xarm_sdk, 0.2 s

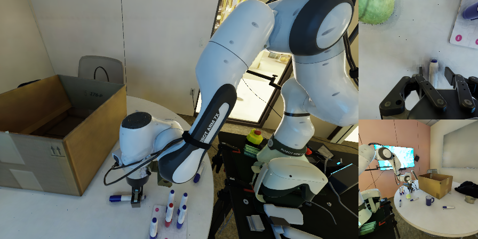R 560 246 17, 0 0 -100, -25 97 0, 52. Camera 445 532 553, 4 -85 -53, -98 -13 14
arm.set_servo_cartesian([560.4, 246.0, 16.6, -179.7, 0.1, -165.6])
arm.set_gripper_position(506)

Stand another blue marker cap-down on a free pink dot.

arm.set_gripper_position(119)
